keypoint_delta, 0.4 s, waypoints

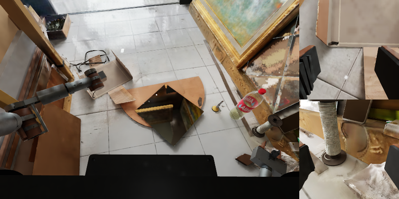R 681 841 190, 64 21 74, 76 -1 -65, 69. L -371 757 589, -29 86 41, 81 -1 59, 52. Base. Camera 959, -1 85 53, 100 1 0

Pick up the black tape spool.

R503499588510499493496500500 L500500500503500503496500497 B500500500
